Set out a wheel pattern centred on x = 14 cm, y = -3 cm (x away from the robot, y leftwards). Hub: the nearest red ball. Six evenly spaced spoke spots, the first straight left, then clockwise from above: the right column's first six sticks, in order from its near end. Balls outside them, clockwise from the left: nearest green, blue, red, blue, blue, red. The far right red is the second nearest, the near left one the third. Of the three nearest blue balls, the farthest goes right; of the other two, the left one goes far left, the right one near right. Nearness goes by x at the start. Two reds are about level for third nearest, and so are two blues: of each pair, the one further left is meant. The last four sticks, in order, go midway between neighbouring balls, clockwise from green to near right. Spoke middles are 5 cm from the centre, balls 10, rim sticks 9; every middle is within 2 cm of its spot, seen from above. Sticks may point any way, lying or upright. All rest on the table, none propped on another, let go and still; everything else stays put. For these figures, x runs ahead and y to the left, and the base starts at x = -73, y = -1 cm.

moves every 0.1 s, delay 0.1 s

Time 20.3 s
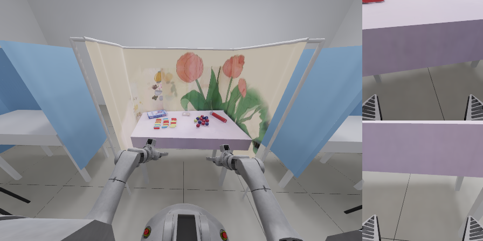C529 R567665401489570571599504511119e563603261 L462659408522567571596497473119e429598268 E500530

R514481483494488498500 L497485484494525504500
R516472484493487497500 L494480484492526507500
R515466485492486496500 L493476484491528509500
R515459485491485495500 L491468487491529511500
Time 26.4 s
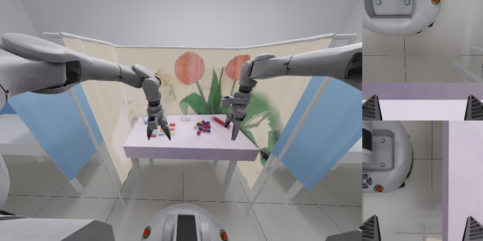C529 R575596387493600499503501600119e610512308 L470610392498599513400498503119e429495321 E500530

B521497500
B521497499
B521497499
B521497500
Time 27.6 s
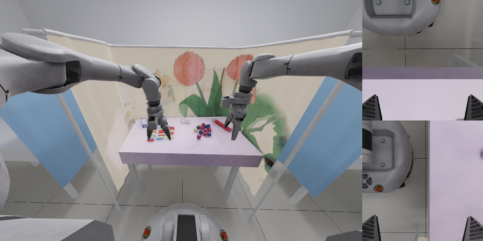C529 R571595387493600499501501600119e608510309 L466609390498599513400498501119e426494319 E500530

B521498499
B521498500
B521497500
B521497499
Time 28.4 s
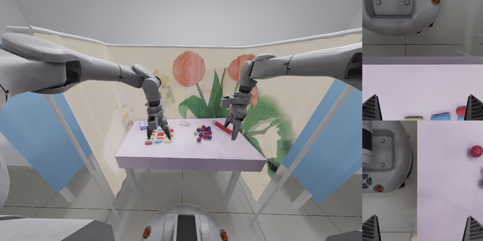C529 R571596386493600499502501600119e607511308 L467610391498599513400498502119e426495320 E500530

B522498499
B522498499
B521498499
B521497500
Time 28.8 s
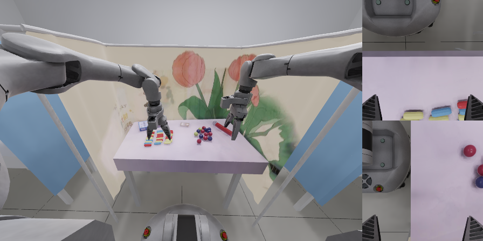C529 R569595385493600499503501600119e605511306 L465610390498599513400498503119e423495319 E500530

B521497500
B521497499
B521497499
B521498500
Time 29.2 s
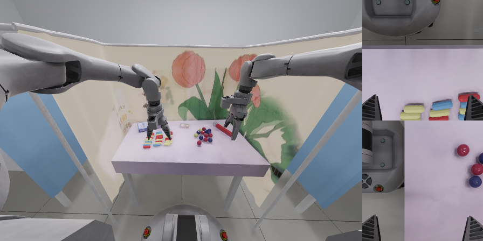C529 R573595389493600499501501600119e610511312 L468609392498599513400498501119e428494320 E500530

B521498500
B521498499
B522497499
B522497499
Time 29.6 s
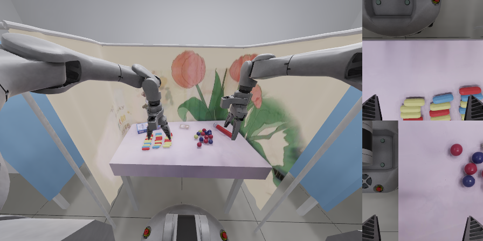C529 R572594384493600499501501600119e608510306 L467608387498599513400498501119e427493316 E500530

B522497500
B521497500
B521497499
B521498499
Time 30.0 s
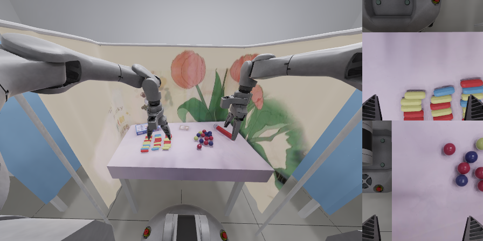C529 R572596386493600499504501600119e607512307 L468611392499599513400498504119e426496321 E500530

B521498499
B521498500
B521497500
B521497499
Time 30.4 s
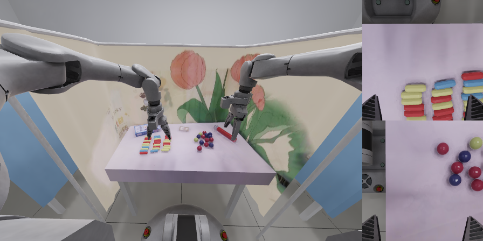C529 R573595387493600499503501600119e609511309 L468609392498599513400498503119e427494321 E500530

B521497499
B521497500
B522498500
B522498499
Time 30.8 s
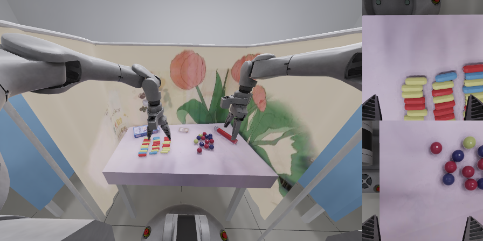C529 R574598387493600499502501600119e609514308 L469613391498599513400498502119e428498320 E500530

B522498499
B521497499
B521497499
B521497500
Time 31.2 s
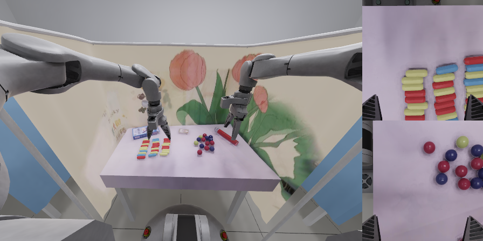C529 R573596385493600499503501600119e609512306 L469611389498599513400498502119e428495318 E500530

B521497500
B521497500
B521498499
B521498499
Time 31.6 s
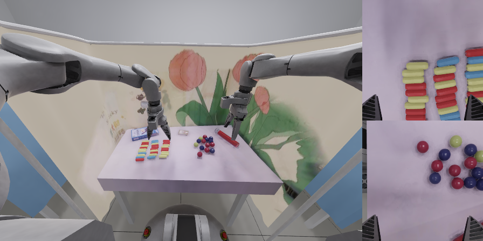C529 R573596386493600499502501600119e609512308 L468610390498599513400498502119e428495319 E500530

B521498500
B522497500
B522497499
B522497499
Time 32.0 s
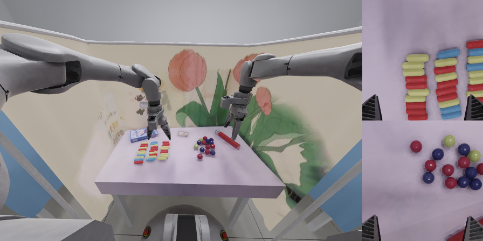C528 R574593389493600499501501600119e611509311 L469608392498599513400498501119e429493321 E500530

B521497499
B521497500
B521498500
B521498499
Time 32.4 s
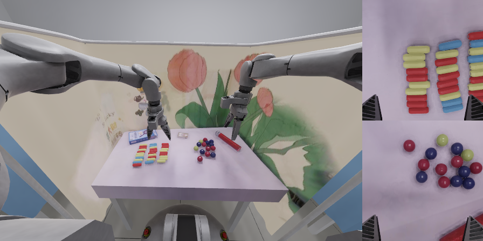C528 R570595389493600499503501600119e606511310 L465609394498599513400498503119e424494323 E500530

B521498499
B521497499
B521497499
B521497500
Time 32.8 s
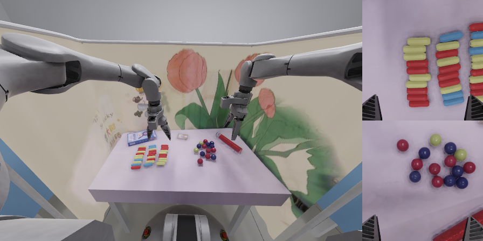C529 R572594384493600499503501600119e608510306 L468608389498599513400498503119e426493318 E500530

B522497500
B522498499
B517498500
B512498500
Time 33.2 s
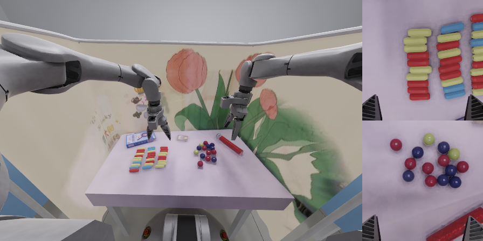C529 R574597385493600499503501600119e609513306 L469612389498599513400498503119e428496318 E500530

B507498499
hold
hold
hold
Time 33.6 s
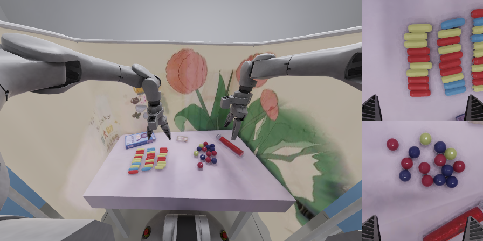C529 R572596386493600499502501600119e608512308 L467611391498599513400498502119e426496319 E500530

hold
L501511485500500500460
L502521471499499500460
L501532454498498500462
L502540442497497500485
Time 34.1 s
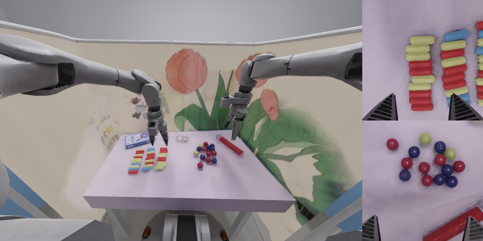C529 R572596386493600499502501600119e608512308 L468616384499599512400498502075e423496318 E500530

L501535448497498500495
L501527460498498500500
L500514480
L499505494
